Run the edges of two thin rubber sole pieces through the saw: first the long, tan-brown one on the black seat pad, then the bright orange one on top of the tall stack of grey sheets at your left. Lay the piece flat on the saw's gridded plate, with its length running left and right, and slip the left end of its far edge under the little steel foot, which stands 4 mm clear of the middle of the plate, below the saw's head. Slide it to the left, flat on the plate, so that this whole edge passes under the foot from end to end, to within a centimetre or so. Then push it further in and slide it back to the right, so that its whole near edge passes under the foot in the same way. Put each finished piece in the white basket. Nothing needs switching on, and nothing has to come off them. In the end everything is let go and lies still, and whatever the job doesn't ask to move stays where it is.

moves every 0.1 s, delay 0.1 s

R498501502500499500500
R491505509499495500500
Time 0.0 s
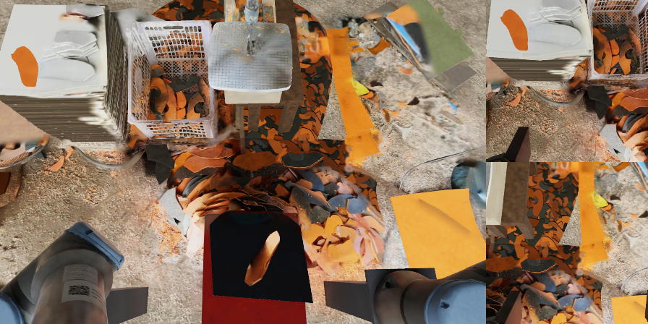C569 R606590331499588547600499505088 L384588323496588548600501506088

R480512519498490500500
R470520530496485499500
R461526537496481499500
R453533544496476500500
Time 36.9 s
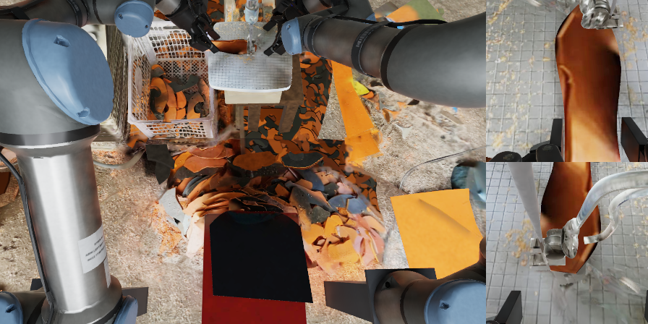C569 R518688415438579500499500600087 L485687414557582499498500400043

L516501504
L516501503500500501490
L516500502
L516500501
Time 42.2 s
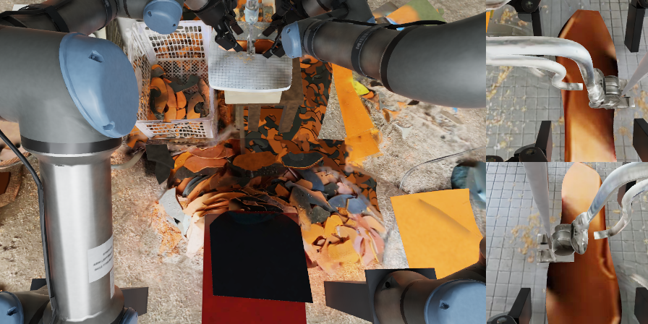C569 R518689414438579499499501600075 L502685415556583498498500400059

R500497501501500500473
R500498500500500500486
R500499500500500500493
R500499500500500500493
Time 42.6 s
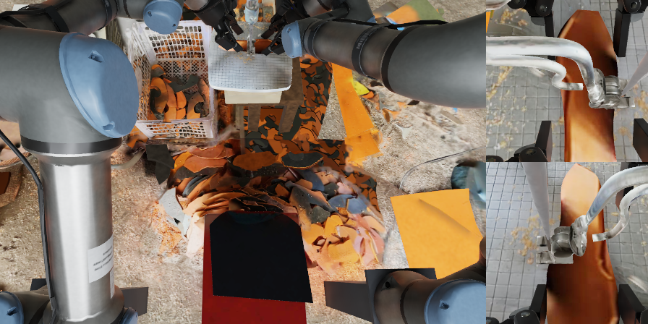C569 R518688414438579500499500600054 L502685415556583498498500400059

R500499500500500500493
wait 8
R502499500 L500500497
R505498499 L499499493
R508498499 L498499490
R510498498500500498490 L498499489
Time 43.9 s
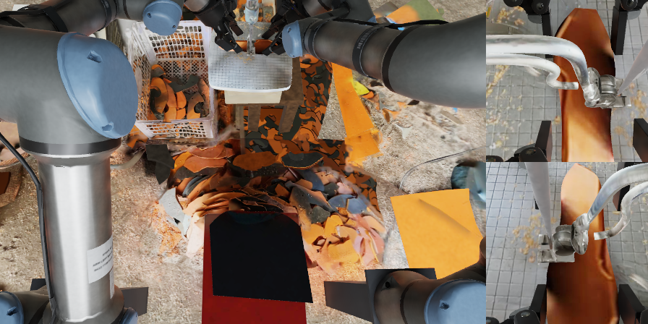C569 R519688414438579499499500600054 L502685413556583498498500400059

R512498498 L497499488
R514498498 L497499487500501499500
R516498499 L497499487
R516498499500501499490 L497499487
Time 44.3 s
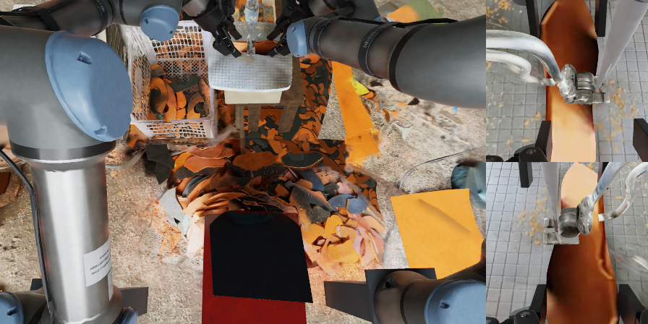C569 R523688413440580499499500600054 L501685409556583498497500400059

R516498499 L497499486
R516498500 L497499485
R516498501501500499490 L497499484500500499500
R516498501 L497498484
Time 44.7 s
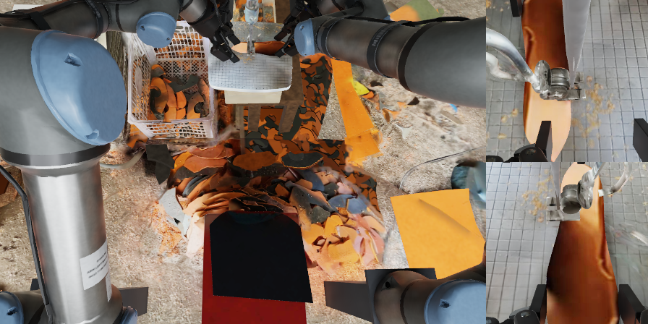C569 R528688412441581499500501600054 L499685404556582498497500400059

R516498501 L496498485
R517497501500500499490 L497499485
R516497499 L496499485
R516497498 L497499485500500499500
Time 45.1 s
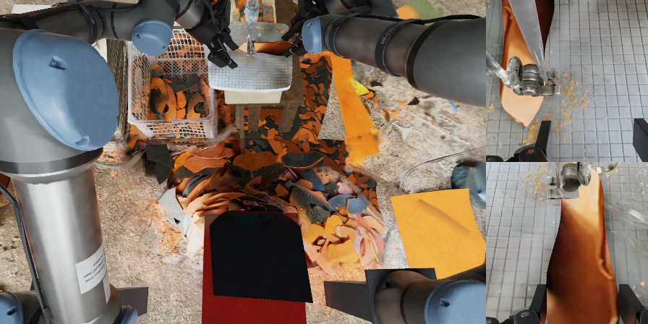C569 R534688412442581500500500600054 L498684399557582498497500400059

R515497496500500499490 L497499485
R514497495 L497499486
R514498493 L497499486
R514498493501500499490 L497499487
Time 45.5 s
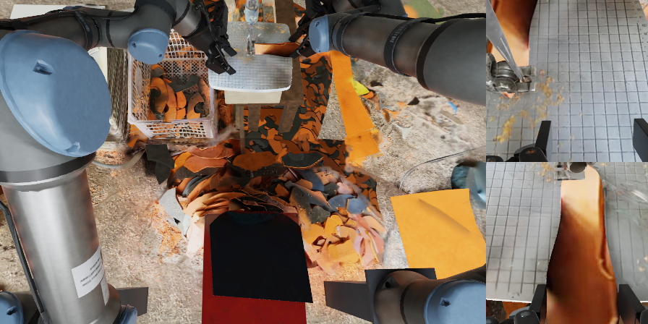C569 R539688410443582499500501600054 L497684394558582498497500400059

R509497490 L498499487500500499505
R504497487 L497499489500500499505
R500498485 L498499490
R498498485 L498499490
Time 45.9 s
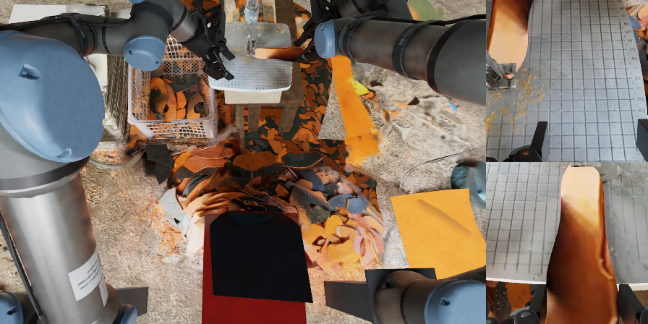C569 R542688406444583500500500600054 L496684389558581498497500400064

R496497486 L499499493
R495497485 L499500497
R493498486 L500500500
R492498487
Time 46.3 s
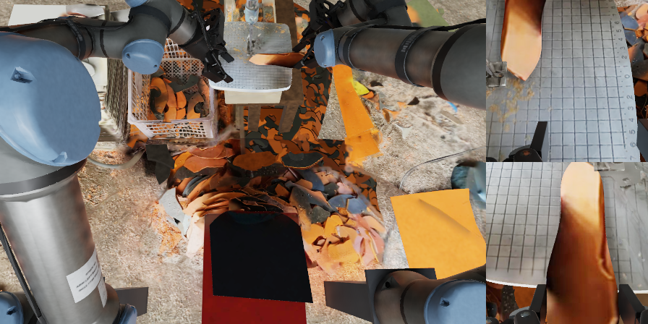C569 R541688400444583500500500600054 L495684387558581498497500400064

R490498488
R489497488
R488498489
R488498490
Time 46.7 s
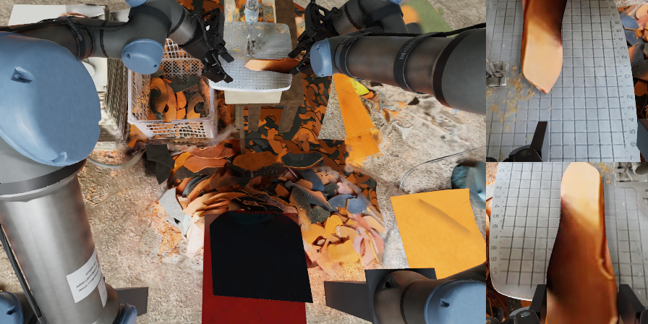C569 R537688396444583500500500600054 L495684387558581498497500400064

R487498492
R487498492
R486498493
R486499493
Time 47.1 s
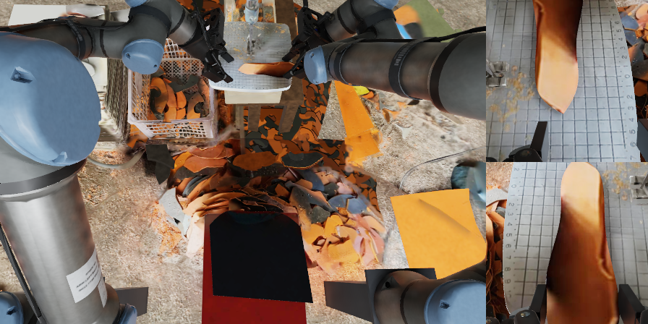C569 R533688392444583500500500600054 L495684387558581498497500400064

R485498494
R485499495
R484498495
R484499496
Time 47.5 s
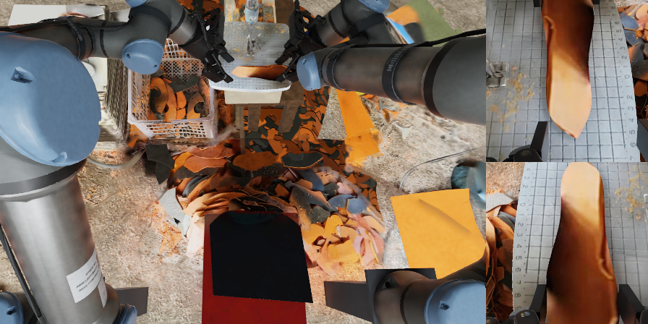C569 R527688390444583500500500600054 L495684387558581498497500400064

R484500495
R485500496
R485500496
R484499497
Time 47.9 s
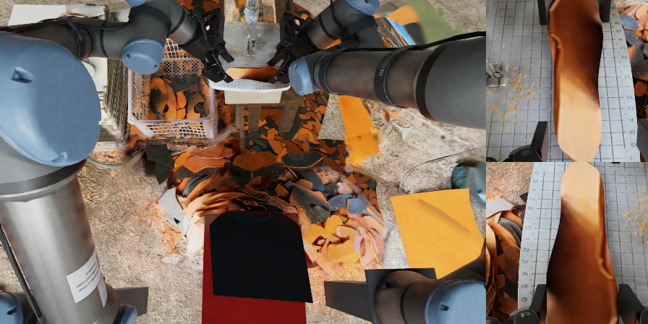C569 R521688388444583500500500600054 L495684387558581498497500400064

R484499498
R483499499
R484500499
R483500499
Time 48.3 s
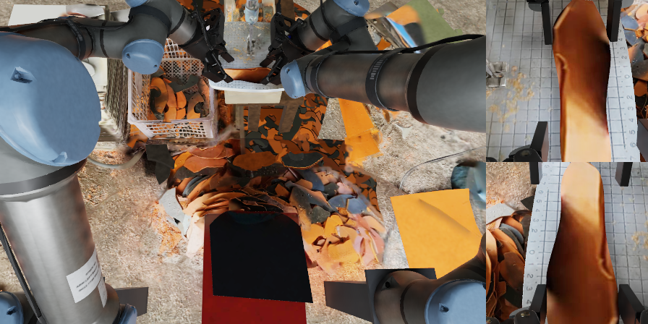C569 R516688387444583500500500600054 L495684387558581498497500400064

R484501499
R483501499
R490501500500500500516
R495500501500500500516
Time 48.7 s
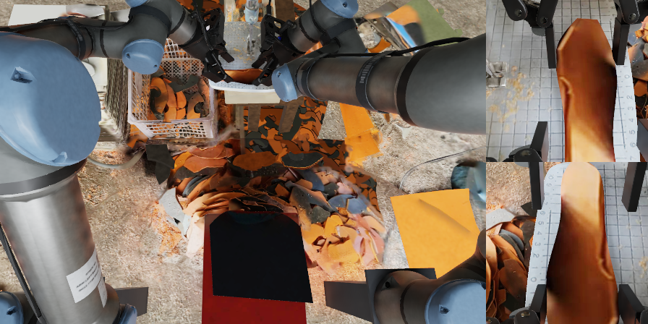C569 R510688387444583500500500600054 L495684387558581498497500400064

R500500501500500500516
R500500501500500500509
hold
hold
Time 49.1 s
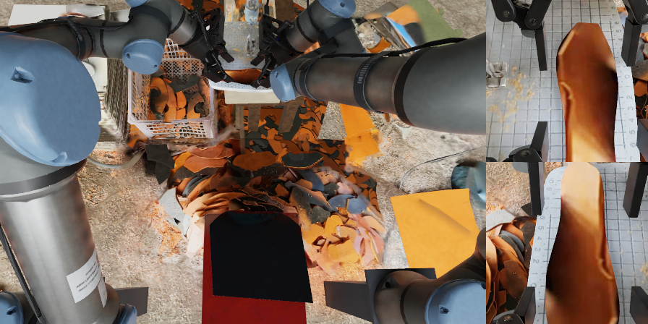C569 R509688387444583500500500600070 L495684387558581498497500400064

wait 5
R504495499500500500517
R508491499500500500517
R512489498500500500517
R514491498500500500506
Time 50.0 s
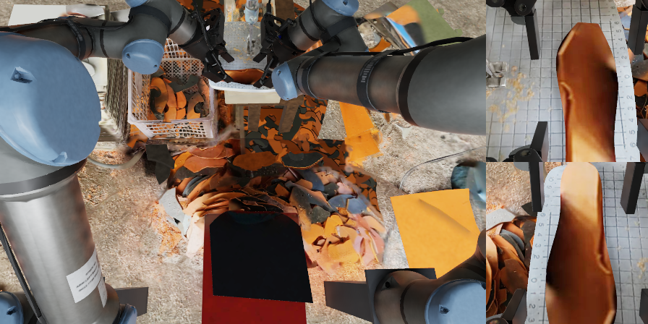C569 R511687387444583499500500600084 L495684387558581498497500400064

R510494498
R510495498
R511495497
R510496498
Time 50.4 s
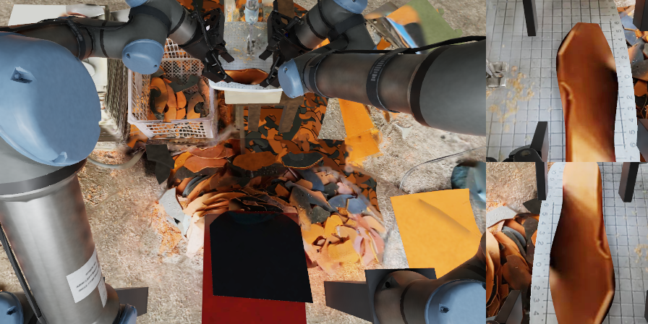C569 R515685386444583499500500600087 L495684387558581498497500400064

R511496498
R512496498
R511496498
R510496498 L501500500500500507500
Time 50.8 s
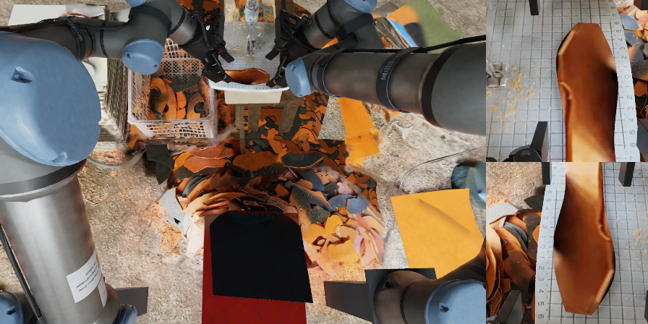C569 R520684386444583499500500600087 L495684387558581498497500400064

R511496498 L502501500500500513500
R511496498 L502499501501500512500
R509496498 L502499501501500512500
R510496498 L502498501501500513500
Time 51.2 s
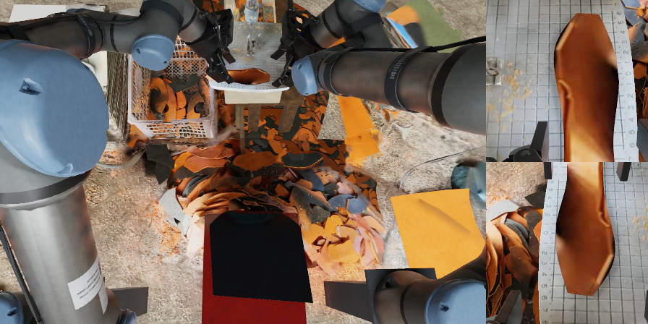C569 R523683385444583499500500600087 L496685387548588498497499400064

R511495498 L504499501501500514500
R510495498 L502499501501500512500
R508495498 L502500501500500512500
R508495498 L502500501500500512500
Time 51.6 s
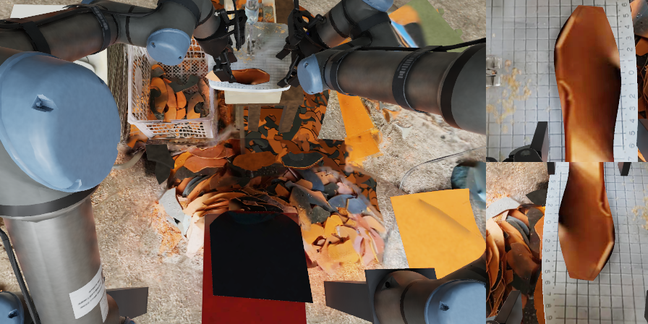C569 R527682385444583499500500600087 L497684387533594499497500400064

R507496498 L502501501500500510500
R507496499 L501501500501500508500
R506496499 L501501501500500508500
R505495499 L501500501500500508500
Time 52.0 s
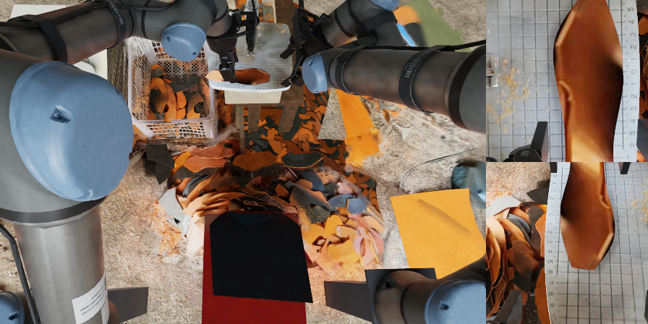C569 R529681384444583499500501600087 L497685387521598499497500400064

R504495498 L501500501500500507500
R504496499 L501500500501500506500
R504496499 L501500501500500505500
R503497499 L501500501500500504500
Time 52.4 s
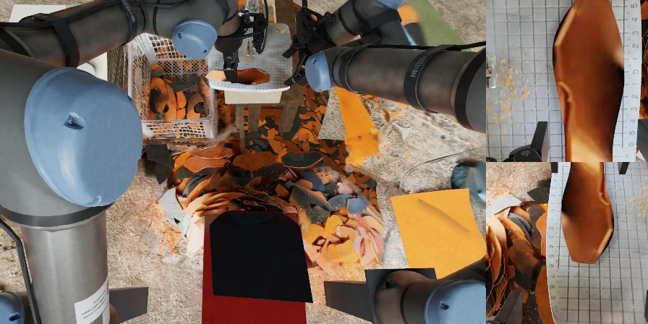C569 R531680384444583499500501600087 L498685387512599499497500400064

R502496499 L499500501500500503500
R502497499 L499500500500500503500
R502496499 L498500501
R502496499 L499500501500500503500
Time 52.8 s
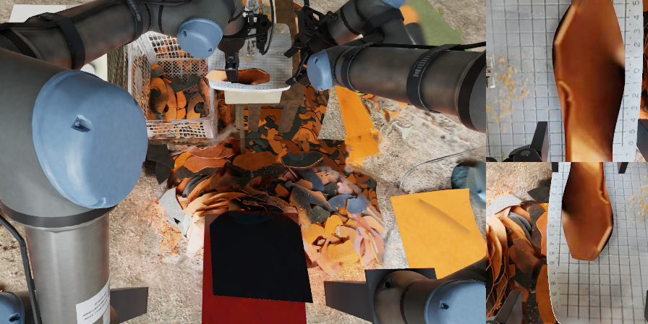C569 R532679384444583499500501600087 L498685387508600499497499400064

R502496499
R502497499 L499500501501500503500
R502497499 L498500501
R502496499 L498500501500500503500
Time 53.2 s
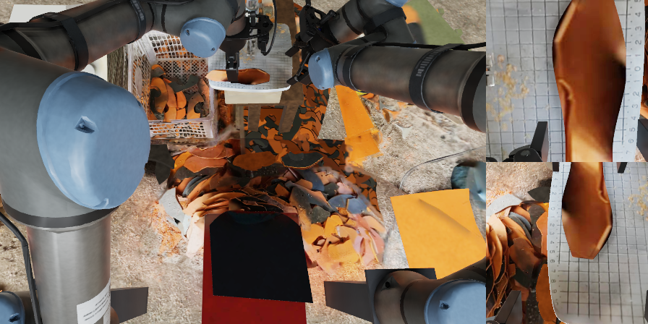C569 R532679384444583499500500600087 L497685387505600500497500400064

R502496499
R501496499 L499500501500500503500
R501496499 L499500500501500503500
R502496499 L499500500501500503500
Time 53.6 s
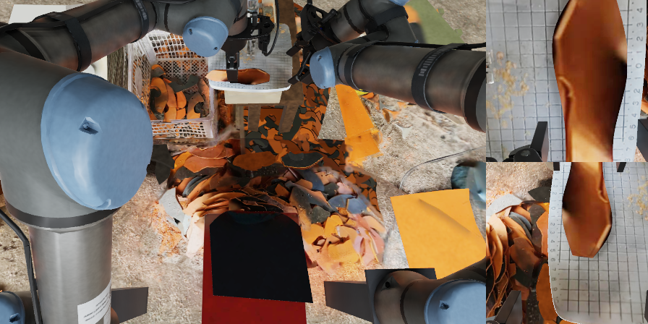C569 R533678384444583499500500600087 L497685387502600499497500400064

R501497500
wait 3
L499503501
L500506500
L500508500
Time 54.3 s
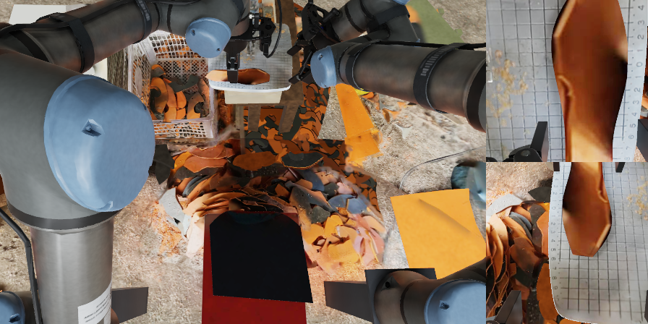C569 R533677384444583499500500600087 L497685387500600500497500400064

L500508500
L500507500
L500505500
L500504499
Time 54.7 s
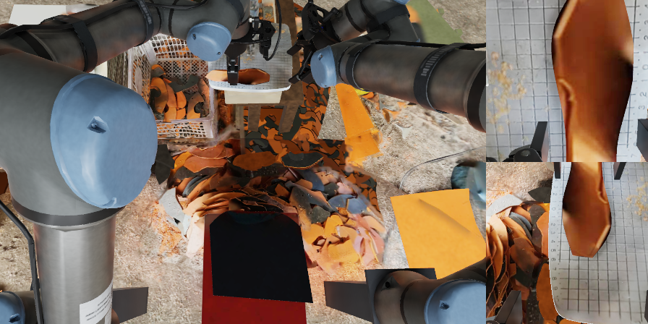C569 R533677384444583499500500600087 L497688387500600500497500400064

L499504499
L499503499
hold
L500501500500500500478
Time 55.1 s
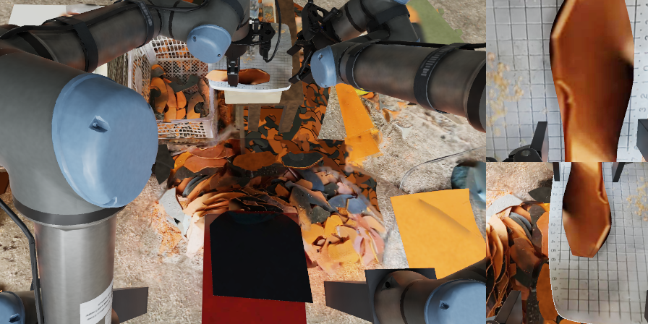C569 R533677384444583500500500600087 L497689387500600500497500400064

L500501500500500500478
L500501500500500500480
L500500500500500500494
L500500500500500500494
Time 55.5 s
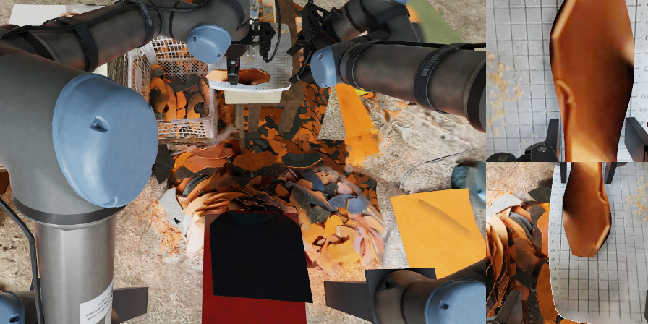C569 R533677384444583499500500600087 L497689387500600500497500400048

L500500500500500500494
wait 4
L500497500
L500495500
L500490500
L500484501
L500487502
L500493501
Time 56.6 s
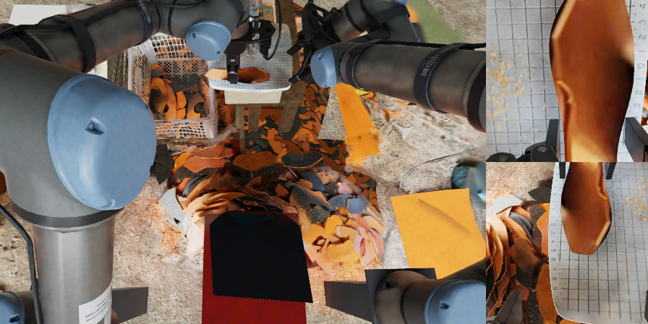C569 R533677384444583499500500600087 L497686387500600500497500400048

L500497501
L500498501
L500498501
L500498501
L500498501
L500498501
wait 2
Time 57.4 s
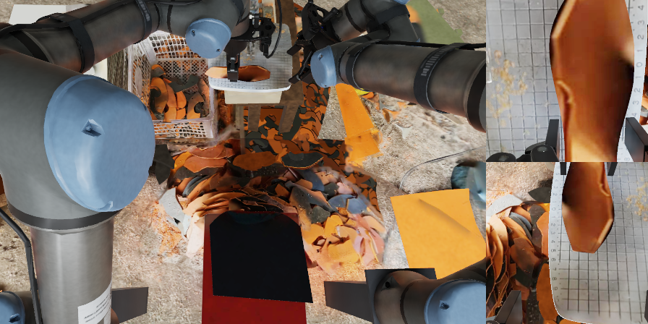C569 R533677384444583499500500600087 L497685387500600500497500400048

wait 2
L480499502500499500490
L430498506500495500490
L372497502500490500490
L340497490500487500490
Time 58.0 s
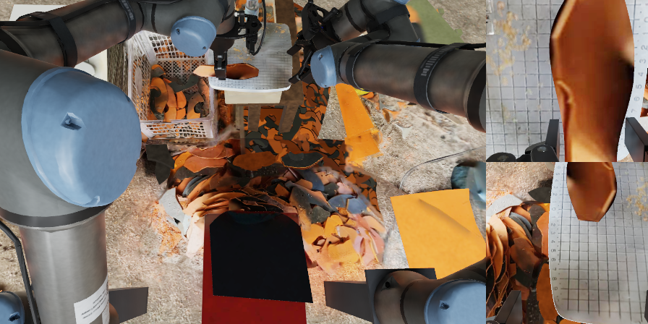C569 R533677384444583499500500600087 L482685389500600500501500400048

L395498487500491500490
L414500480499493500490
L441501482500495500490
L451501485500496500490
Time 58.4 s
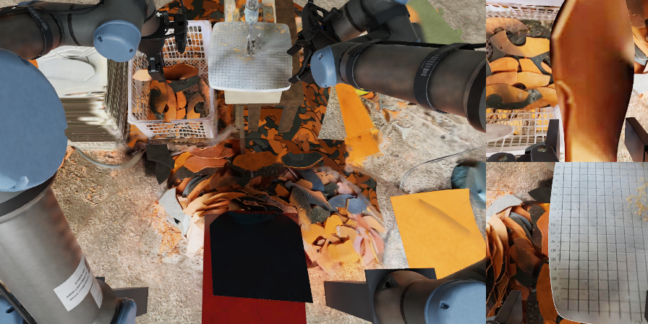C569 R533677384444583499500500600087 L441684384500600500513500401048

L490500496
hold
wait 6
L500503502500499500490
L500507509500496500490
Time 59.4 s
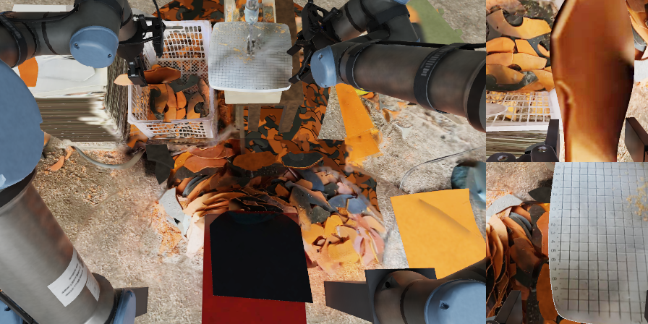C569 R533677384444583499500500600087 L433684382500600500515500401048

L500514520500492501490
L500523531500489501490
L500532539500485502490
L501541545500482502490
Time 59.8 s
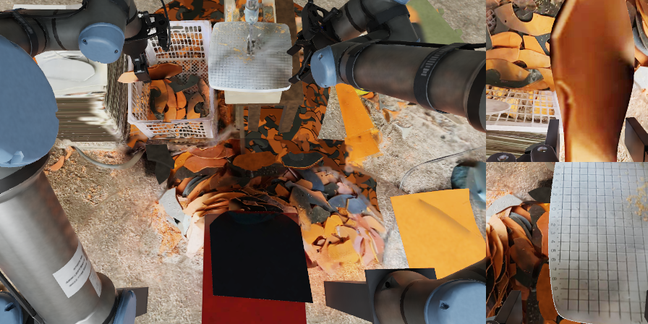C569 R533677384444583499500500600087 L433690390499600500525500403048

L502549548500479503490
L503559550500477503490
L504567550501475504490
L504575548501474504490
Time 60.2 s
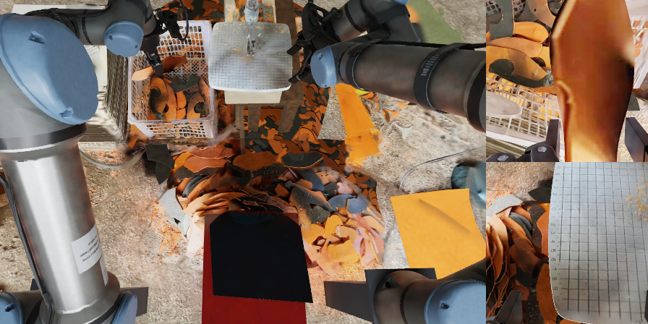C569 R533677384444583499500500600087 L434708407495600499550502413048

L505582543502473504490
L505587538502473504490
L507590531503473504490
L506590525503473504490
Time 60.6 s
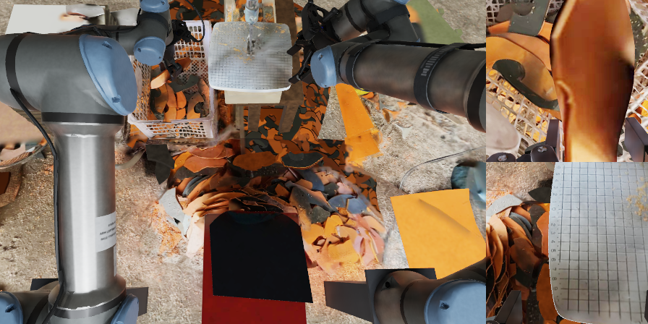C569 R533677384444583499500500600087 L436738423490600499576507436048

L506590516503474503490
L506586509503476503490
L505581503503478503490
L505572499503480503490
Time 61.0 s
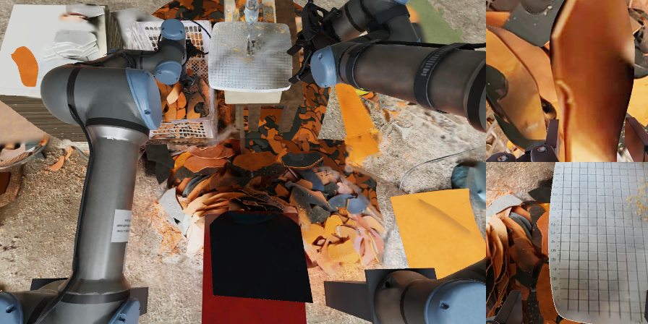C569 R533677384444583499500500600087 L439770429486599499592513464048

L503563496502482503490
L503551494502486502490
L502538495502490502490
L501524496501494501490
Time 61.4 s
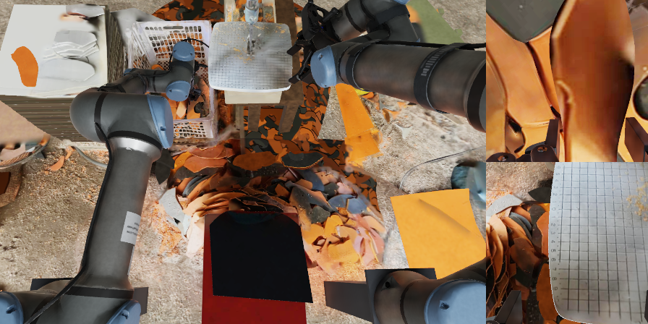C569 R533677384444583499500500600087 L440792428483599499597517484048

L500510498
L500503499
hold
hold
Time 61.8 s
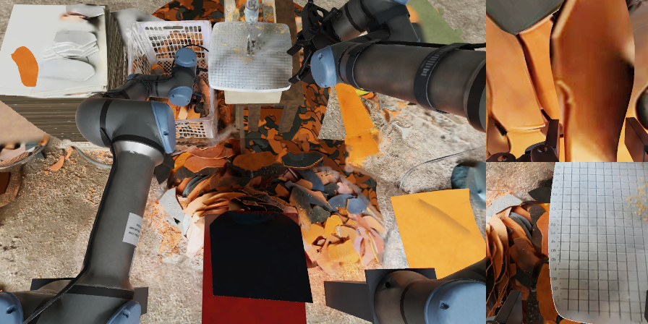C569 R533677384444583499500500600087 L440796427482598499598517488048

hold
hold
L500501499500500500524
L500501499500500500524
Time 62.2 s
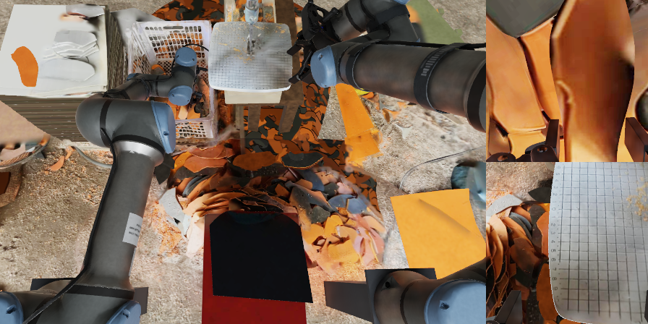C569 R533677384444583499500500600087 L440796427482598499598517488048

L500500499500500500524
L500500500500500500511
hold
L500499502
